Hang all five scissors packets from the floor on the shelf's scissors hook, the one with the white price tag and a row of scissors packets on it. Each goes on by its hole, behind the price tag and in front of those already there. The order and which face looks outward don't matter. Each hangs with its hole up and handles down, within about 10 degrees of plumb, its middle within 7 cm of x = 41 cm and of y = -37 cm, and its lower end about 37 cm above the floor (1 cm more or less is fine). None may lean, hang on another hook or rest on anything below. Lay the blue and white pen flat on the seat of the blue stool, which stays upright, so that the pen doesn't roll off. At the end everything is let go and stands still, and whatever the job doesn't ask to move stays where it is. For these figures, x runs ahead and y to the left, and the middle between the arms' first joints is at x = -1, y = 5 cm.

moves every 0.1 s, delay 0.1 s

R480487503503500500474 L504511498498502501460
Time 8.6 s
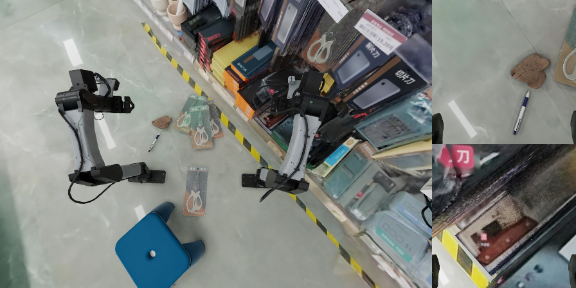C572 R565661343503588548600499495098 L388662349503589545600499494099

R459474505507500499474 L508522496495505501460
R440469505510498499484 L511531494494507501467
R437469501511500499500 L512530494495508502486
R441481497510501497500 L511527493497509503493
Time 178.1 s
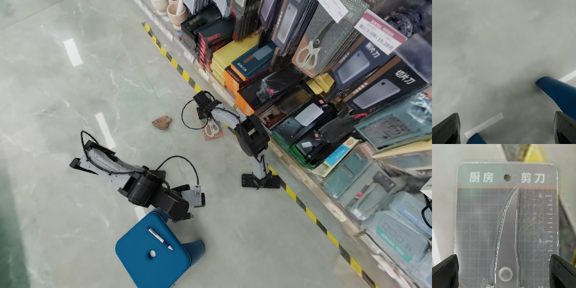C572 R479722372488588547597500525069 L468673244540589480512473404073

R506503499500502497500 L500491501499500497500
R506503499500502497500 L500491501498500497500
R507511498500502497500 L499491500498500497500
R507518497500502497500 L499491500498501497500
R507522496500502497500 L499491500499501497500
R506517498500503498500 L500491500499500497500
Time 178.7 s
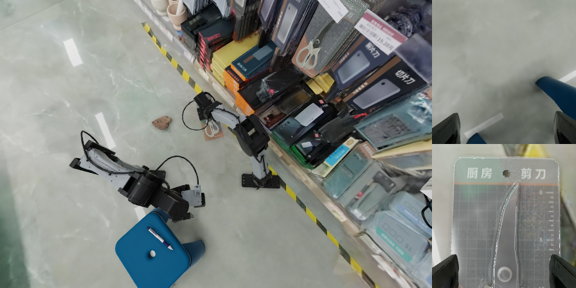C572 R479724372488588546597500525069 L468673244540589480512473404073

R505514500501503498500 L499491500499500497500
R504511500501503499500 L500491501499500497500
R504513499501503498500 L500491501498500497500
R505514499500503498500 L500491500498500497500
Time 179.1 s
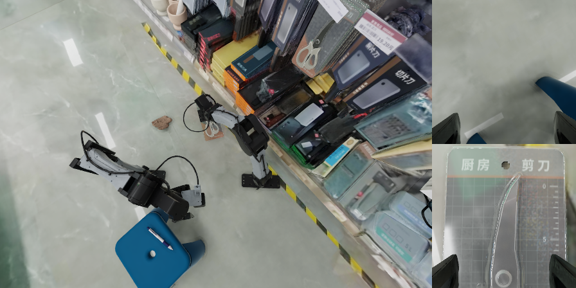C572 R480727372488588547597500525069 L468673244540589480512473404073

R505515498500503498500 L499491500498500497500
R506515498500503498500 L499491500499501497500
R505512498500503498500 L500491500499500497500
R505509499500503498500 L500491500499500497500
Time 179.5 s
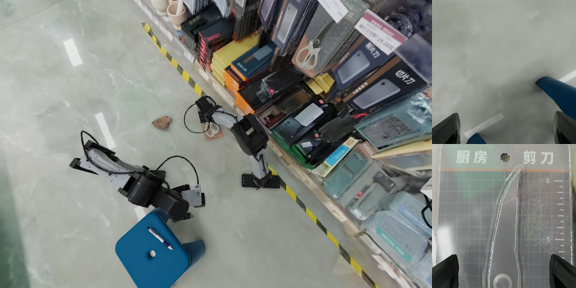C572 R480730371488587547597500525069 L468673244540589480512473404073

R505506499500503498500 L500491501499500497500
R505506499500503498500 L500491501499500497500
R506506498500503498500 L500491500498500497500
R506506498500503498500 L499491500498500497500
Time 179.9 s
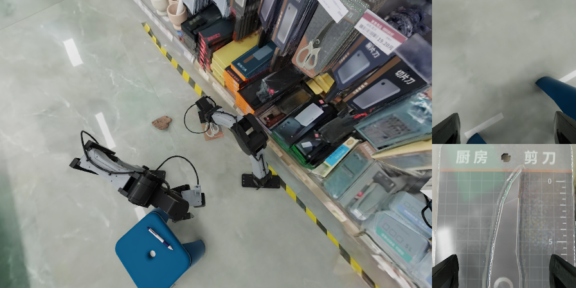C572 R480731372487587547597501525069 L468673244540589480512473404073

R506506497499503497500 L500491500498500497500
R505504498500503497500 L500491500499500497500
R505504498500503497500 L500491500499500497500
R506504499500503497500 L500491500499500497500
R506504499500504497500 L500491501498500497500
R506504499500504497500 L500491501498500497500
R506504499500503498500 L500491500499501497500
R507504500500504497500 L499491500499501497500
R506505499500503498500 L499491500499500497500
R504507497499503498500 L500491500499500497500
R505507497499503498500 L500491501499500497500
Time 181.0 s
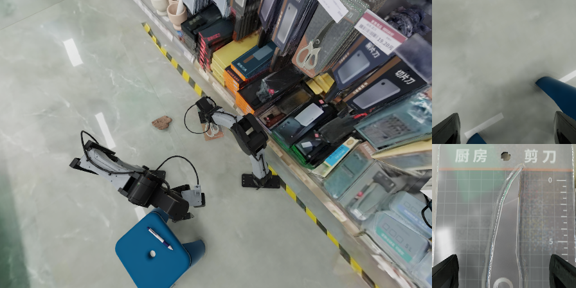C572 R480731372487587548597501525069 L468673244540589480512473404073

R505507497499503497500 L500491500498500497500
R505507498499503497500 L499491500498500497500
R505506498499503497500 L500491500498500497500
R506506498499504498500 L500491500499501497500
R506504498500503498500 L500491500499501497500
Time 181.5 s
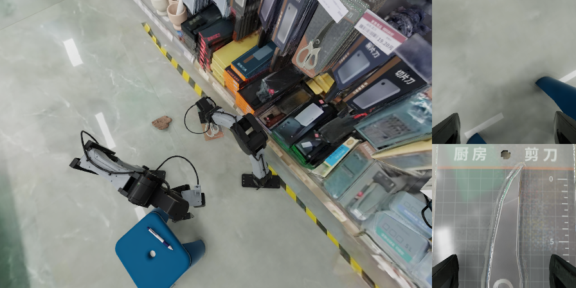C572 R480732371487587547597500525069 L468673244540589480512473404073

R505504498500503498500 L500491500499500497500
R505504498500503498500 L500491501498500497500
R505504498500503498500 L500491501498500497500
R506504498500503498500 L500491500498500497500
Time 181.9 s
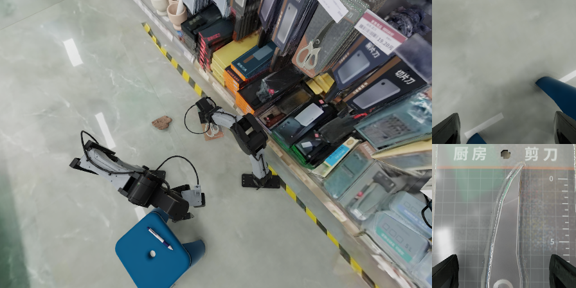C572 R480732372487587548597501525069 L468673244540589480512473404073

R506504498499503497500 L499491500499501497500
R506504498499503497500 L499491500499500497500
R505503498499503497500 L500491500499500497500
R505503498499503497500 L500491501499500497500
R506503498499503497500 L500491501498500497500
R506503498499503497460 L500491500498500497500
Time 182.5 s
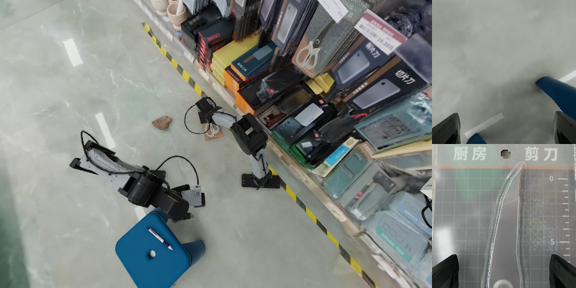C572 R480732371487587548597501525069 L468673244540589480512473404073

R506503498499503497460 L499491500498500497500
R505503498499503497460 L499491500499501497500
R505504498499503498461 L500491500499500497500
R505503498499503498461 L500491500499500497500
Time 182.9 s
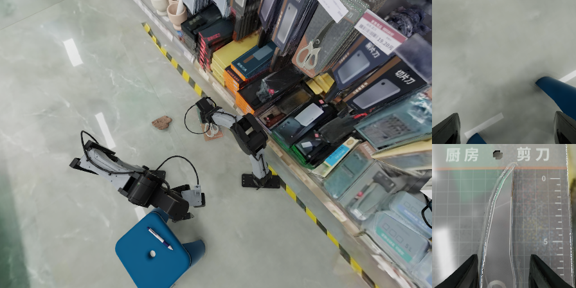C572 R480732372487587548597501525039 L468673244540589480512473404073

R505503498499503498461 L500491501499500497500
R506492496499503498490 L500491500498500497500
R507480495499503498490 L500491500498500497500
R515462484499503498490 L499491500498500497500
R521443474500503498490 L500491500499500497500
R531432460501503499490 L500491501499500497500
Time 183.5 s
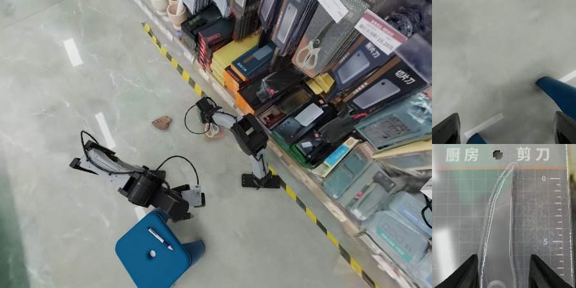C572 R481730370489588546597500525039 L468673244540589480512473404073

R536431452502503500490 L500491501499500497500
R542444444501503499490 L500491500498501497500
R545458441500502498490 L499491500498501497500
R537485454497502495490 L499491500498500497500
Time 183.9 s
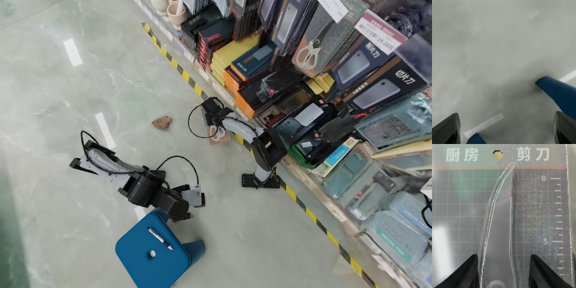C572 R491711356487587547597501525039 L468673244540589480512473404073

R527504469495503493490 L499491500499500497500
R515509485496503493490 L500491500499500497500
R510506490498502495490 L500491501499500497500
R507501494500502496490 L500491501498500497500
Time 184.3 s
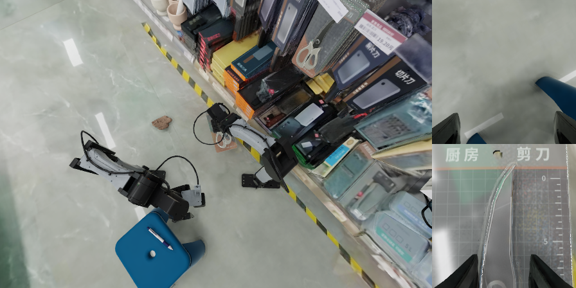C572 R497711348490589544597499524039 L468673244540589480512473404073

R507500495500502497490 L500491500498500497500
R506499496500502497490 L499491500498500497500
R506499496500502497490 L499491500499501497500
R506499496500502497490 L500491500499500497500
R506499496500502497490 L500491500499500497500
R506499496500502497490 L500491501499500497500
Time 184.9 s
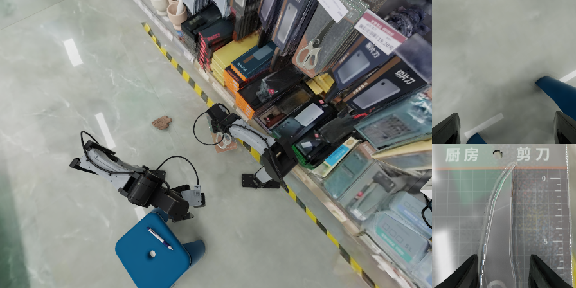C572 R497711347490589544597499524039 L468673244540589480512473404073

R505499496500502497490 L500491500498500497500
R504498497 L500491500498500497500
R503498499 L500491500498500497500
R502498500 L500491500499501497500
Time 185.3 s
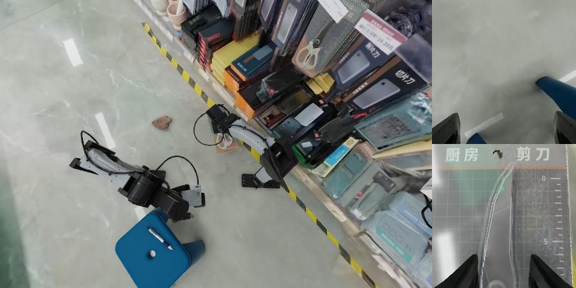C572 R499712346493590543597496523039 L468673244540589480512473404073

R501497500 L500491500499501497500
R501497500 L500491500499500497500
R501497500 L500491500499500497500
R501497500 L500491500499500497500
R501497500 L500491500498500497500
R500497500 L500491500498500497500
R500497500 L500491500498500497500
R500497500 L500492500
R500497500 L500492500
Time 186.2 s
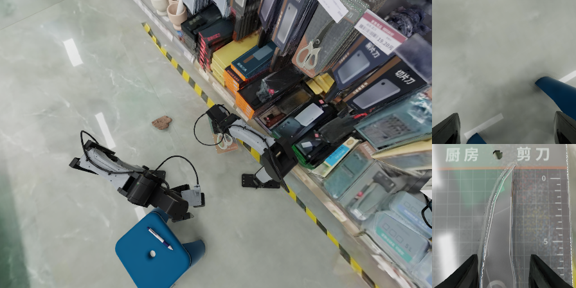C572 R499712346494590543597495522039 L468673244541589480512473404073

R499497500 L500493500
R499497500 L501494500
R499497500 L501495500
R500497500 L501495500
R500497500 L501495500
R500497501 L501495499
R500497500 L501495499
R500497500 L501495499
R500497500 L501495500
R500497501 L501495500
R499497500 L501496500
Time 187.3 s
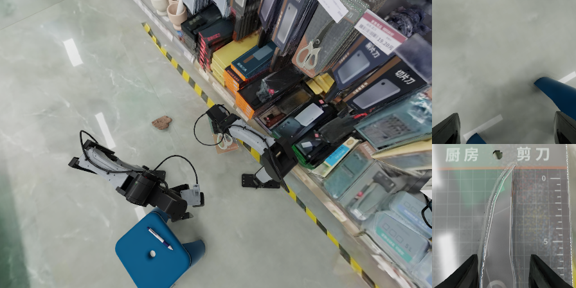C572 R499712346494590543597495522039 L468672244542589479512472405073

R500497500 L501497499
R500497500 L501497499
R500497501 L501497499
R500497501 L502497500
R500497501 L502497500
R500497500 L501497499
R500497500 L501497499
R485484487502502500490 L501498499
R471471472503504500490 L502497500
R461457460504505500490 L501497499
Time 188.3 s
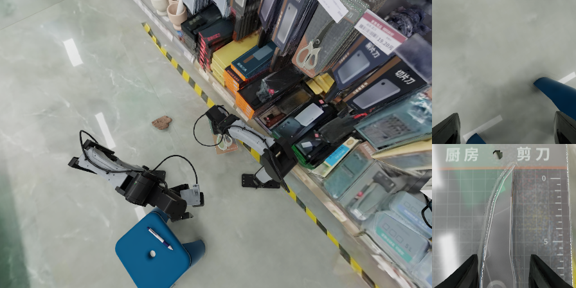C572 R497711343496590543597494523039 L468672244542588479511472405073

R462448459506508502490 L501497499
R476449460508510501490 L501498499
R486454459508511500490 L502498500
R494455465510511500490 L502497500
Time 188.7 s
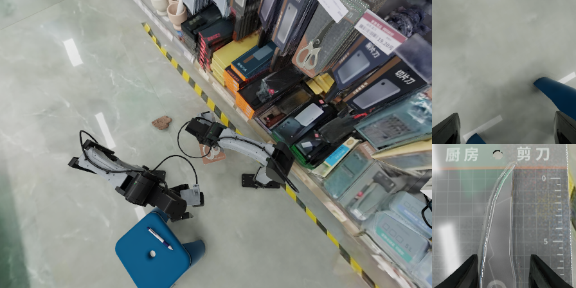C572 R481696328492587549597496523039 L468672244542588479511472405073

R497453472512510502490 L501498499
R501452487515509504490 L501497499
R503451497516507505490 L501498499
R507448510519506507490 L501498500
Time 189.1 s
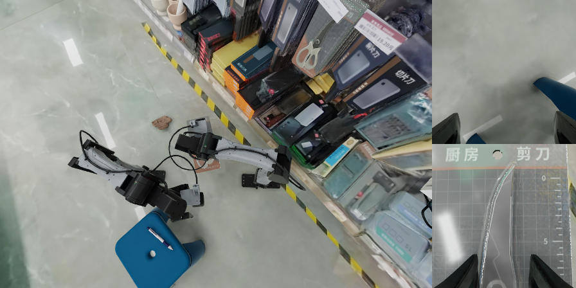C572 R477683318490581558598498519039 L468672244542588479511472405073

R508443518521505508490 L501498500
R514438530523505509490 L501498500
R516433538525505509490 L501498499
R523431546527506507490 L501498499
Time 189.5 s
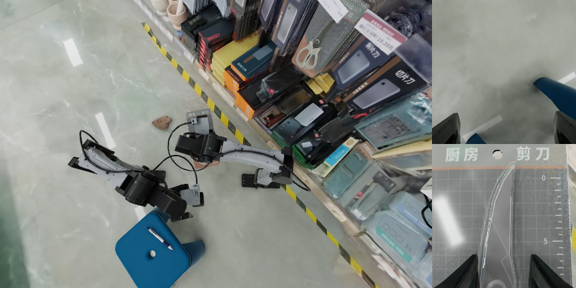C572 R479671321489570571599500515039 L468672244542588479511472405073

R527429553529507506490 L501498499
R533428551530509504490 L502498500
R538429547530511502490 L502498500
R544434539528513499490 L502498499
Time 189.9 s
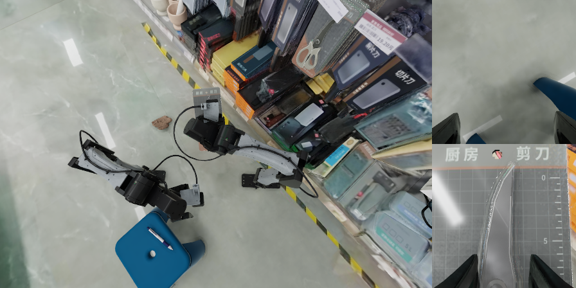C572 R488653336492551586600503508039 L468672244542588479511472405073

R548437534527515497490 L501498499
R553439528525517496490 L501498499
R557439523524519496490 L501498499
R561440515522521497490 L502498499
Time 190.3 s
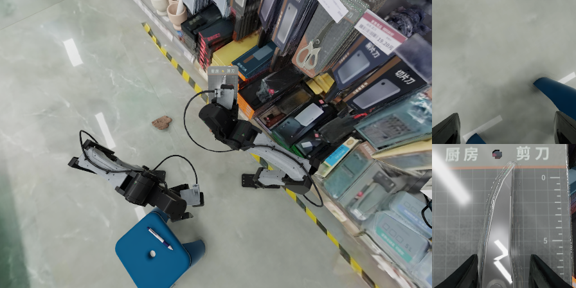C572 R504638346507530595600498494039 L468672244542588479511472405073

R564442509521522497490 L502498500
R558450502518520497490 L502498500
R552457498515519497490 L501498499
R546462495512517498490 L501498499
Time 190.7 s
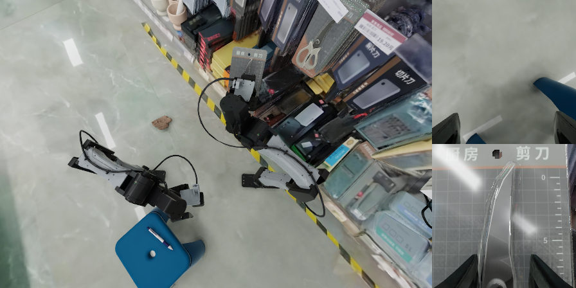C572 R523624349527512595596496473039 L468672244542588479511472405073

R533471497509513499490 L501498499
R533474495508513499490 L501498500
R535474494508513499490 L502498499
R541473492508515499490 L501498499
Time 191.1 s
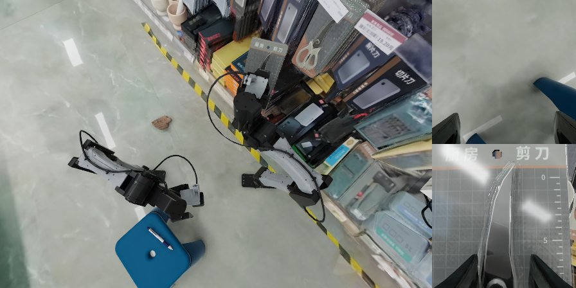C572 R534617348541504591591496459039 L468672244542588479511472405073

R546468497509515499490 L501498499
R547465502510515499490 L502498500
R542463510510512498490 L502498500
R534461515511508498490 L501498499
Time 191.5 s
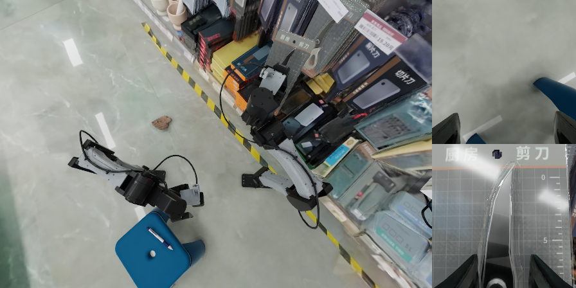C572 R550610347559498581580496441039 L468672244542588479511472405073

R522461519512503497490 L501498499
R513465521512499496490 L501498499
R504471517511496496490 L502498500
R502471515512495496490 L501498500
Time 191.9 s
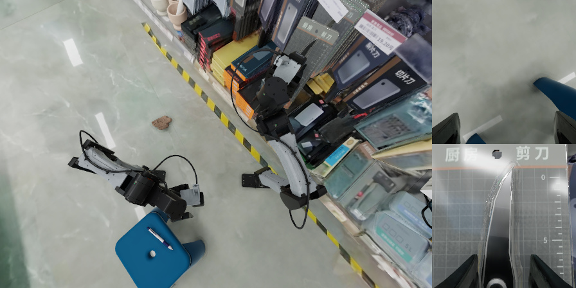C572 R560605351568493573573496431039 L468672244542588479511472405073

R502472513512495496490 L502498500
R501475512511495497490 L501498499
R500480513510495496490 L501498499
R498483513509495495490 L501498499
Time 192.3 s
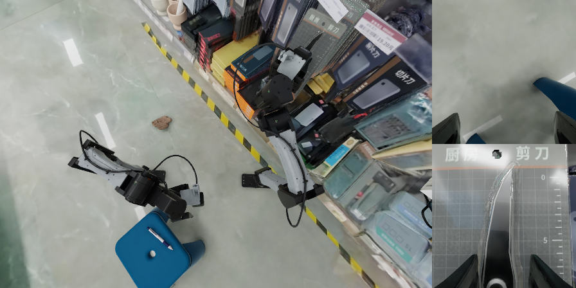C572 R563602353569488571572499431039 L468672244542588479511472405073

R498485512509495495490 L501498500
R497488513507495495490 L502498500
R496493512504496496490 L501498499
R495497512502496496490 L501498499
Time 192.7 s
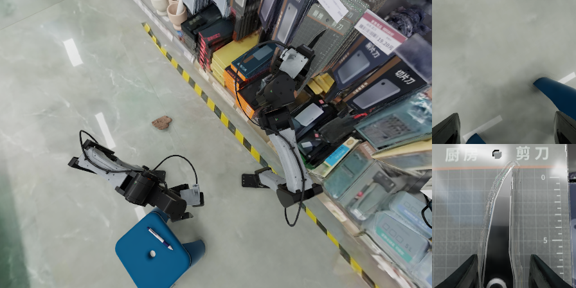C572 R564600355569484570572501430039 L468672244542588479511472405073

R495498511501496496490 L501498499
R495497510502496496490 L502498500
R495495509502496497490 L502498500
R495495509503496497490 L501498499
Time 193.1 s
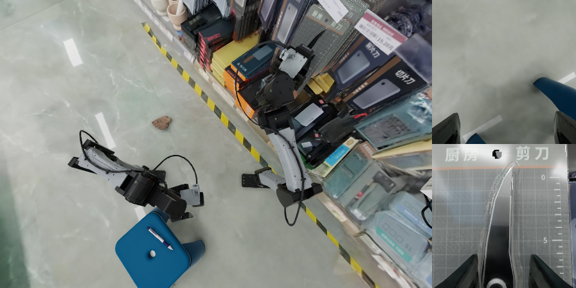C572 R564601355569484570571499430039 L468672244542588479511472405073

R495494509503496497490 L501498499
R495494509503496497490 L501498499
R495494509503496497490 L502498500
R495494509503496497490 L502498500
R495494509503496497490 L501498499
R495495508503496497490 L501498499
R496496505502497498490 L501498499
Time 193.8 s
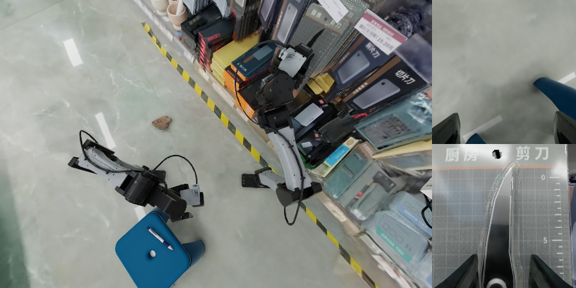C572 R564600356568483571572499431039 L468672244542588479511472405073

R498496502 L502498500
R499496501 L501498499
R499496500 L501498499
R499496500 L501498499
